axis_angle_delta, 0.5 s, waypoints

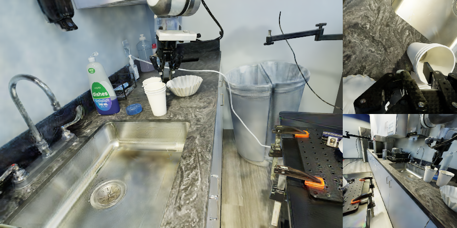R 619 -161 149, 12 15 -98, 71 68 19, 30. Camera 286 534 391, 39 -79 -47, -92 -36 -15

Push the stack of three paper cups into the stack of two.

position: 1.0 0.0 -3.1; rotation: -0.37 -0.72 0.59 1.9; gripper: 3.0
